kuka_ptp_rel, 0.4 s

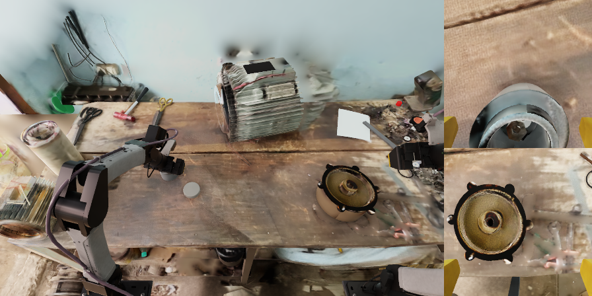R joints -14 76 97 -84 -6 -10, 268 -446 301, 46 1 -89, -3 -100 -3, 94. L joints -13 110 76 -31 1 0, 438 296 56, 41 -10 -91, -23 -97 0, 93. Camera -114 58 820, 64 2 -76, 0 -100 -2

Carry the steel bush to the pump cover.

L: PTP_REL {A1 0.10, A2 0.08, A3 -0.13, A4 0.19, A5 0.07, A6 -0.09}
L: GRIP(94.0)
